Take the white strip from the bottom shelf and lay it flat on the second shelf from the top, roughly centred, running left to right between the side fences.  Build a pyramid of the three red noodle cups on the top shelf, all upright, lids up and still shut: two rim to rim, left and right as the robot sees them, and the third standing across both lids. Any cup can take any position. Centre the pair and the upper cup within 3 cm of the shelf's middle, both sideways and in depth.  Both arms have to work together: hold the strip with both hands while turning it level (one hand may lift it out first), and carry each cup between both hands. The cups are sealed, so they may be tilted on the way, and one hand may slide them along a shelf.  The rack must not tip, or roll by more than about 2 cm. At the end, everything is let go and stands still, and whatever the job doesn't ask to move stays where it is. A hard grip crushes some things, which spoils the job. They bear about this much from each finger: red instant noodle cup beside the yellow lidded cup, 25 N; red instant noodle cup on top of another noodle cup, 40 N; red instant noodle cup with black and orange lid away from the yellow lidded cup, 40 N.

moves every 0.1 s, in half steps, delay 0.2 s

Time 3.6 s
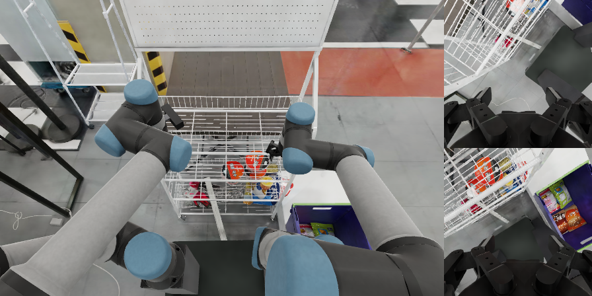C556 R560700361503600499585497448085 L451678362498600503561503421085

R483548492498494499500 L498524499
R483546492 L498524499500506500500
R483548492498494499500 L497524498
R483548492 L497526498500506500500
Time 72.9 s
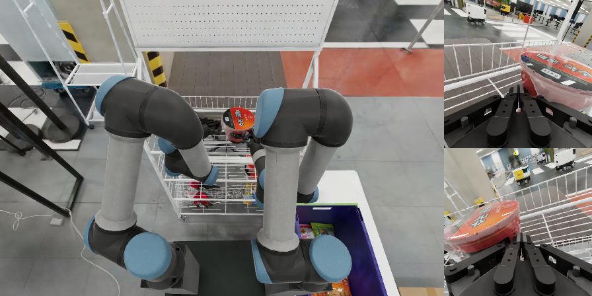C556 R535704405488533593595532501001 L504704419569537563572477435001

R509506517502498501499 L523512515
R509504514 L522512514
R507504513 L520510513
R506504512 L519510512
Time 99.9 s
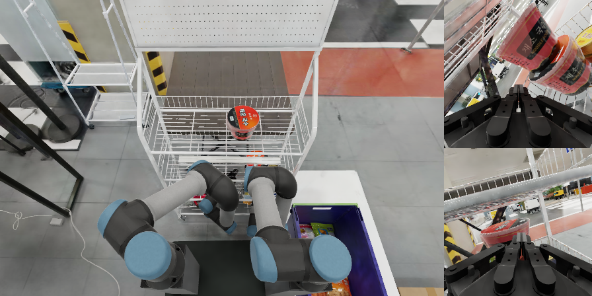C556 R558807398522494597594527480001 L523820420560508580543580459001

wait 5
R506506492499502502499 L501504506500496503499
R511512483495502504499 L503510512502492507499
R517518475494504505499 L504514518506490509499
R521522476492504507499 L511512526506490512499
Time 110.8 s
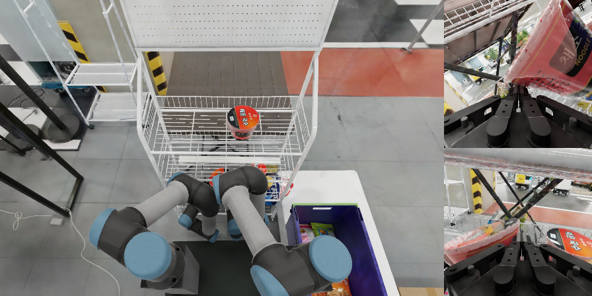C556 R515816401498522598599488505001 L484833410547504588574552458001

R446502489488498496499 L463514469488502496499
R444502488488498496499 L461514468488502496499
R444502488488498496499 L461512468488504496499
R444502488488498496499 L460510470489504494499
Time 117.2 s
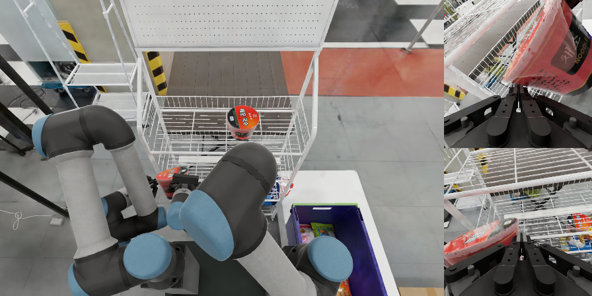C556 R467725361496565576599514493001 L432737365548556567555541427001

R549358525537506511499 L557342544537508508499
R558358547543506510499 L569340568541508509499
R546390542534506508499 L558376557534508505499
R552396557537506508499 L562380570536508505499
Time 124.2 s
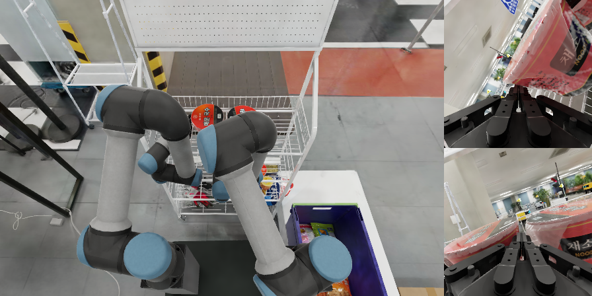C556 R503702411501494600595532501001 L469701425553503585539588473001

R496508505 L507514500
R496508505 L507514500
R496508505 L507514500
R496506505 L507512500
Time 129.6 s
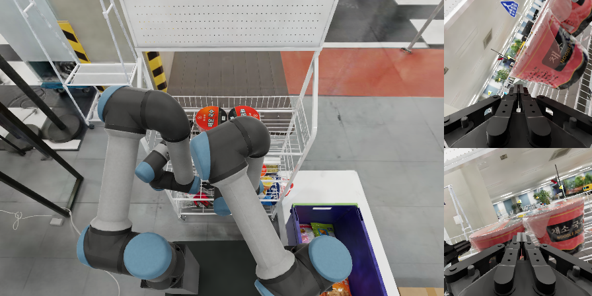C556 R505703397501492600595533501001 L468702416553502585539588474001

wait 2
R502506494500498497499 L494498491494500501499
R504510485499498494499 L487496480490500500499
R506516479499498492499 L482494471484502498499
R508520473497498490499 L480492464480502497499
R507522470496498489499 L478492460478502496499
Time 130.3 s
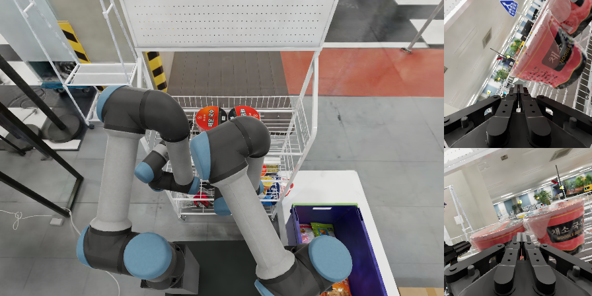C556 R505702396501492600595532502001 L467702415553503585539588472001

R509522469496498489499 L478492460478502496499
R507524470493498490499 L479498459478502496499
R507524470493498490499 L479502459478502496499
R507524470493498490499 L479506459481502495499
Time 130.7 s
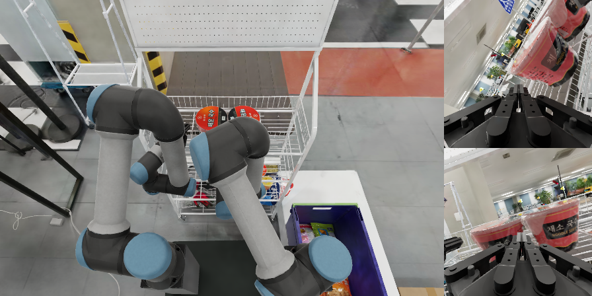C556 R506704393500493600596528502001 L465701410554509584540585465001

R506524469494498491499 L478508456481502495499
R506524469496498489499 L478510456481502495499
R506524469496498489499 L478510456480502497499
R506522472496498489499 L479510459481502495499
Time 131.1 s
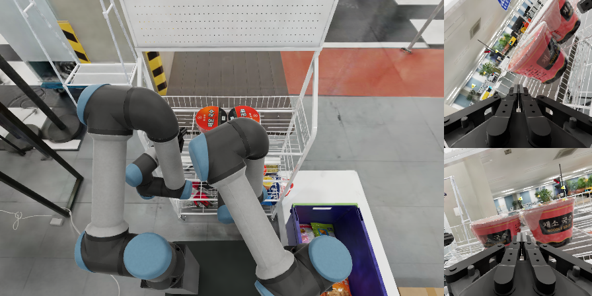C556 R507706389499495600597524502001 L462701404555516582541580457001

R508524473494500491499 L479514459481500495499
R507524475494500491499 L480516460481500495499
R507524475494500491499 L482518458481500495499
R507524475494498491499 L482520458481502495499
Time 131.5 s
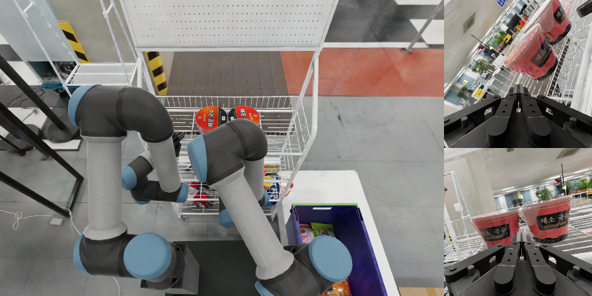C556 R508709386498496600598520502001 L459702399556521580543576450001

R508524476494498491499 L480520457481502495499
R508524476494498491499 L480520457482502497499
R508526476494498491499 L480522457482502497499
R506522479496500492499 L484518465485500496499
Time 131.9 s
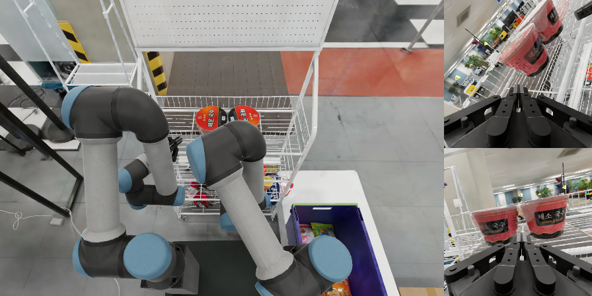C556 R508710384498498600598517502001 L457704395557526578543571445001

R506524482496500492499 L484520468485500496499
R506524482496500492499 L484522468485500496499
R508526483494500491499 L483526467484500495499
R508528483494500491499 L481528465482500497499
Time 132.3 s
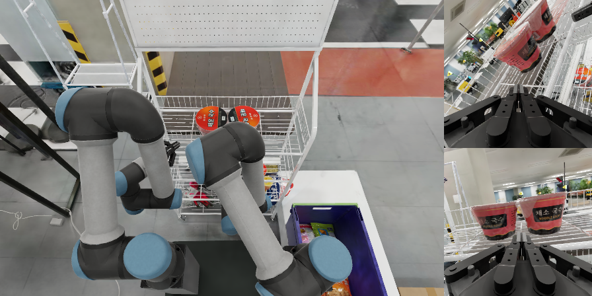C556 R509713381498500600599514502001 L455707390557530576544567440001

R508530483494498491499 L482532464481500495499
R508532483494498491499 L481534463481500495499
R508532483494498491499 L481534463481500495499
R507526488496500492499 L485528471485500496499
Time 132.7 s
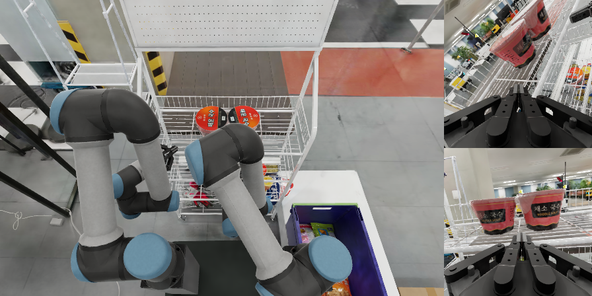C556 R510715380497501600599511502001 L453709387558534574545562436001

R507528490496500492499 L485532473485500496499
R509530492496500492499 L485536476485500496499
R509532492496500492499 L484540475484500495499
R508534493494500491499 L483544477484500495499
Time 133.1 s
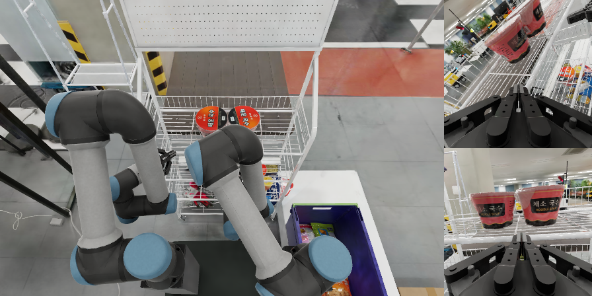C556 R511718378497503600600507503001 L451713383559538572547557432001

R508536493494500491499 L481546475484500495499
R508536493494500491499 L481546475484500495499
R509536494494500491499 L481546475482500494499
R508530496496500492499 L487538480486500495499
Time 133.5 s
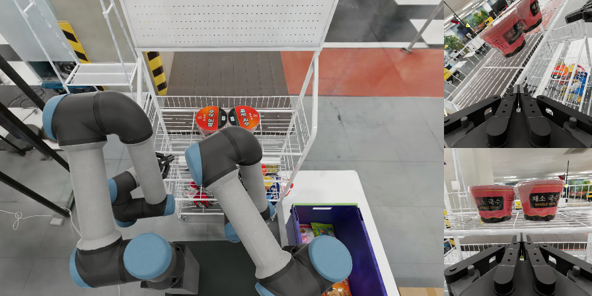C556 R512722377497505600600504503001 L448717380559541569548552429001

R508530496498500493499 L487540485486500495499
R507530498498502493499 L487542487488500496499
R507532498498502493499 L486546492486500495499
R508534499496502492499 L485548493488500493499
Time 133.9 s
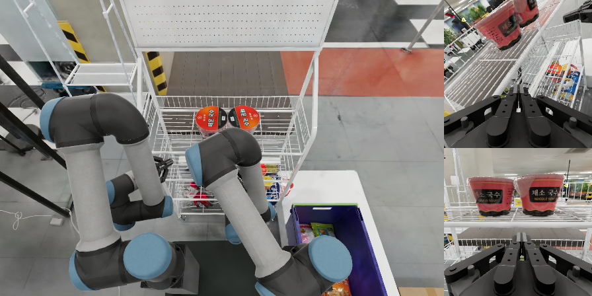C556 R512725377497506600600501503001 L447721378560543567549547426001

R508536499496500492499 L485550493488500493499
R508536499496500492499 L485550493488500493499
R508536499496500492499 L485552493488500493499
R507530498495500494499 L486542495489500494499
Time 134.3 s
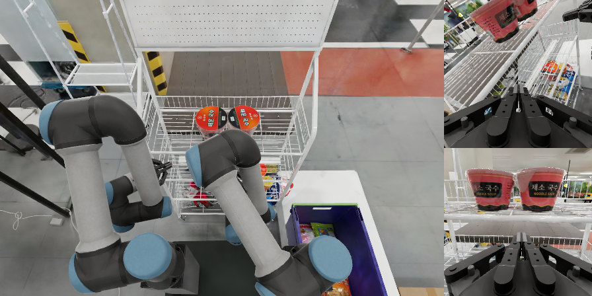C556 R513728376498507600600498502001 L445727376561545565550541424001

R507530498496500495499 L488544496489500494499
R507530498496502495499 L487544497491500496499
R508532499495502494499 L487548497491500496499
R508534499496502492499 L487550497489500494499
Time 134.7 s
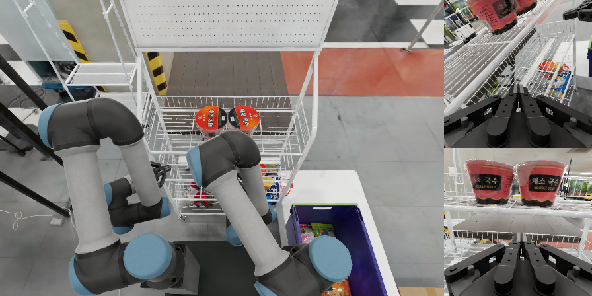C556 R514732376498509600600495502001 L443732376562546563551537422001

R508534499496500492499 L487552497490500493499
R508536499496500492499 L485552496490500493499
R510536500496500492499 L485552496490500493499
R507530500496500495499 L487544497492500494499
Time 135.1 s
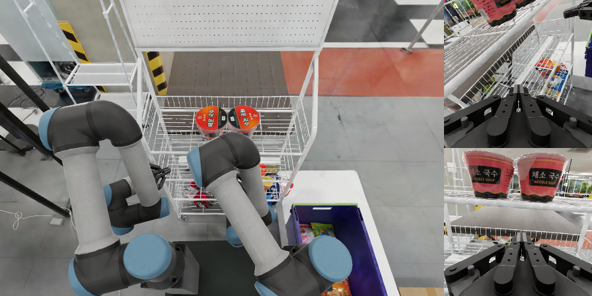C556 R515734376499510600600493502001 L442736376563547562552533421001

R507530500496502495499 L488544499492500494499
R507530500496502495499 L488544499492500494499
R508530499498502493499 L488548499492500494499
R508532499496502492499 L488550499492498494499
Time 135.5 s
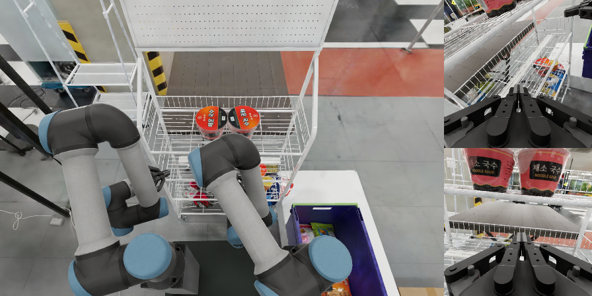C556 R515738376499511599600490502001 L440742375565547560553529420001

R508534499496500492499 L488552499492498494499
R508534499496500492499 L488554499493498492499
R508536499496500492499 L488554499492498491499
R507530500496500495499 L488544499493500492499
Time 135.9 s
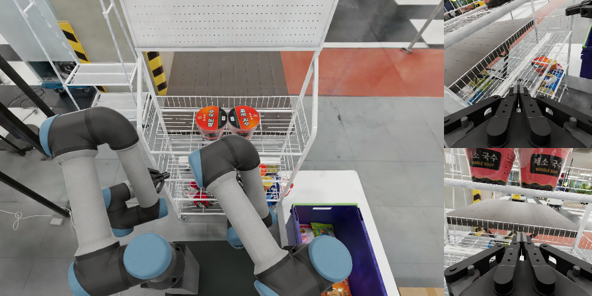C556 R516741376500512599599487501001 L439747375565547559554525420001

R507530500496502495499 L490544497493500492499
R508530499496502495499 L490546497495500494499
R508530499498502493499 L490548497495500494499
R508532499498502493499 L490550497493498492499
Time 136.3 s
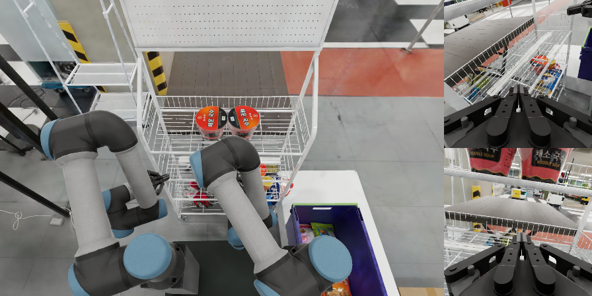C556 R517744376500513599599485502001 L437752375566547558555522419001

R508534499496502492499 L488552499493498492499
R508534499496502492499 L488554499493498492499
R510534500496502492499 L488554499493498492499
R508530499498500493499 L491546498495500494499
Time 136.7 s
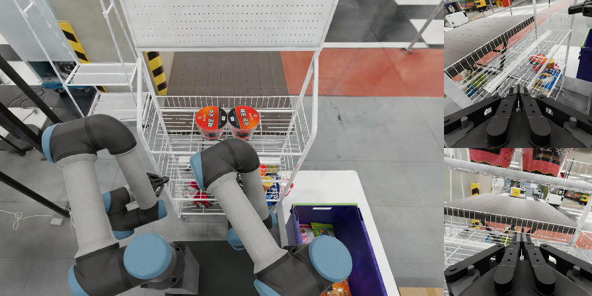C556 R517747376501514599599483501001 L436757375567546558556518419001

R508530499496500495499 L494544498495500494499
R508530499496500495499 L494546498495500494499
R508530499496502495499 L494548498495500494499
R508532499498502493499 L494552498495498494499
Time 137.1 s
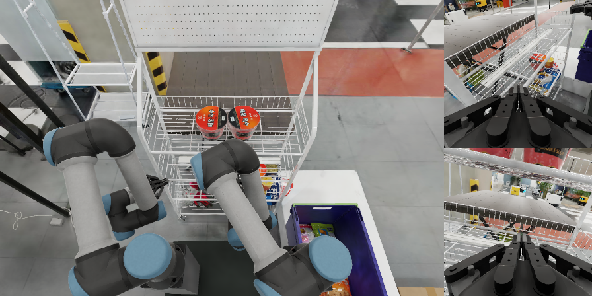C556 R518751376502515599598480501001 L435763375569545557557515419001

R508534499496502492499 L492552497496498492499
R508534499496502492499 L492554497496498492499
R508534499496502492499 L492554497494498491499
R508530499498500493499 L494546498495498494499
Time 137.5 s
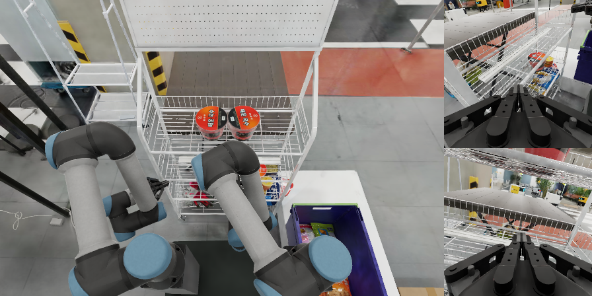C556 R519754376503516599597478501001 L434769374570544557558512419001

R508530499498500493499 L496546499495498494499
R508530499498500493499 L496546499495498494499
R508530499496502495499 L498548499495498494499
R508532499496502495499 L498552499496498492499
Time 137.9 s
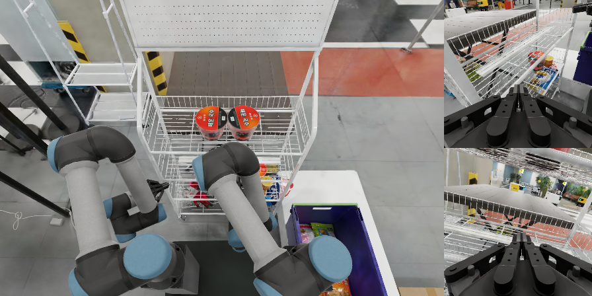C556 R520757376504516599597475501001 L433774374570543556559509420001

R510532497496502495499 L498554499496498492499
R510534497496502492499 L498554499496498492499
R511534498496502492499 L497554498496498492499
R508530499498502493499 L498546499496500495499
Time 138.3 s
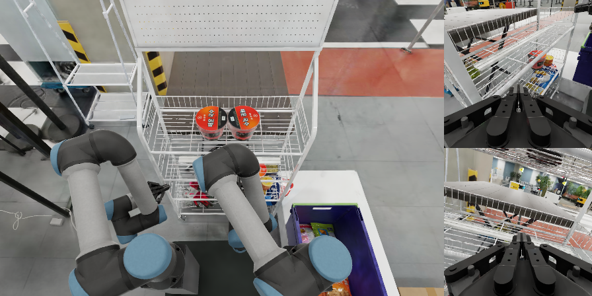C556 R520760376504517598596473500001 L433779374571542556560506420001

R508530499498502493499 L500546497496500495499
R508530499498502493499 L501546498496498495499
R510532497498502493499 L501550498498498493499
R510532497496500492499 L501552498496498492499
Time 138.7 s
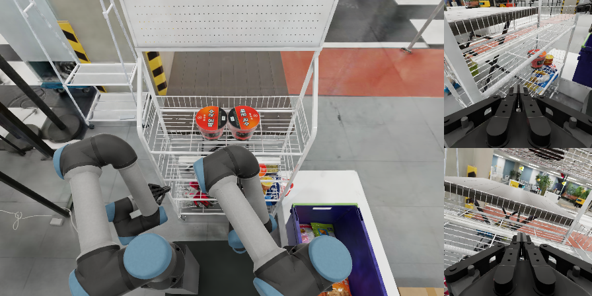C556 R521763376505518598596470500001 L433784374572541556560504420001

R511534498496500492499 L501554498496498492499
R511534498496502492499 L503554500496498492499
R511534498496502492499 L504554498498498493499
R508530499496502495499 L504544498496498495499
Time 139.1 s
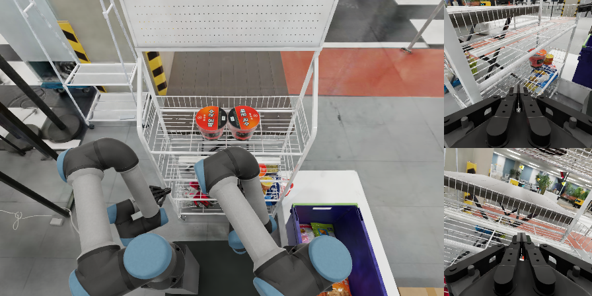C556 R522766376506518598595468500001 L433789374572540556561501421001

R508530499496502495499 L504544498
R508530499496502495499 L504546498498498496499
R510532497496502495499 L506548499498498493499
R510532497498502493499 L506552499498498493499
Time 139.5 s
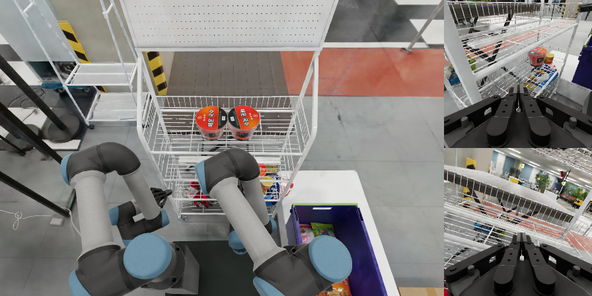C556 R523769376507519598594466500001 L433795374573539557562499421001

R510534497498502493499 L507552500498498493499
R510534497498502493499 L508552499498498493499
R511534498496502492499 L508554499498498493499
R510530497498500493499 L508544499
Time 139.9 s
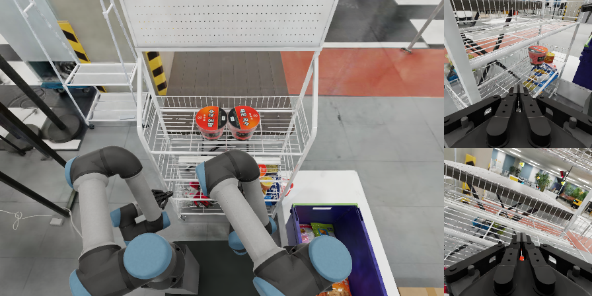C556 R523772376508520598593464500001 L433800375573537557563497422001

R510530497498500493499 L508544499
R510530497498502493499 L508544499499500494499
R510530497498502493499 L510548500
R510532497498502493499 L511550498499500494499
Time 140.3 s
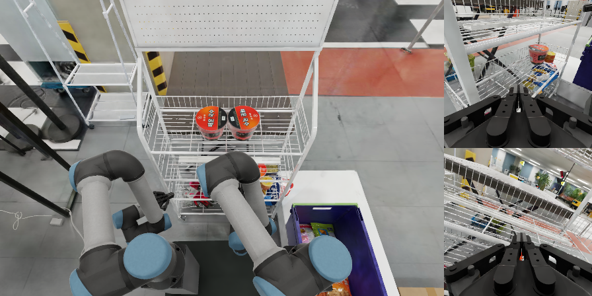C556 R524775376509520598592461500001 L434806375573536557563495423001

R511534498496502492499 L511552498499498494499
R511534498496502492499 L511552498498498493499
R511536498496502492499 L513552500498498493499
R510530497498502493499 L511544498
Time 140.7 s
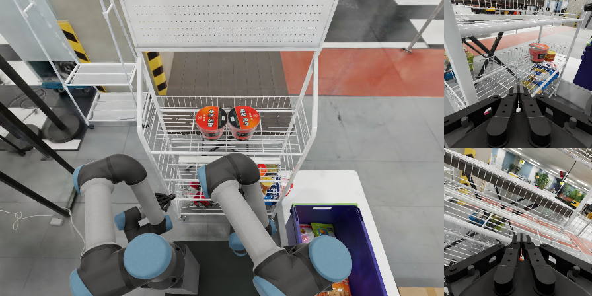C556 R525778376510520597591459499001 L435811375574535558563493423001

R510530497498502493499 L513544500
R510530497498502493499 L516544499
R511532498498502493499 L517546501498500496499
R511534498498502493499 L519548502
